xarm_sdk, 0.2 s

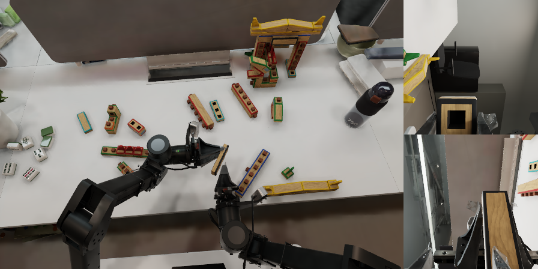R 274 -92 207, 100 0 0, 0 0 -100, 49. L 351 -92 172, 1 -100 0, 0 0 100, 31. Camera 39 -28 903, 46 -1 -89, -7 -100 -2
right.set_servo_cartesian([273.5, -91.8, 206.9, -89.8, -0.1, -89.8])
right.set_gripper_position(472)
left.set_servo_cartesian([350.7, -91.6, 172.2, 89.9, -0.3, 0.7])
left.set_gripper_position(299)

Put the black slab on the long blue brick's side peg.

right.set_servo_cartesian([274.0, -91.7, 207.0, -89.8, 0.1, -89.8])
right.set_gripper_position(475)
left.set_servo_cartesian([350.8, -91.6, 172.2, 89.9, -0.3, 0.7])
left.set_gripper_position(191)
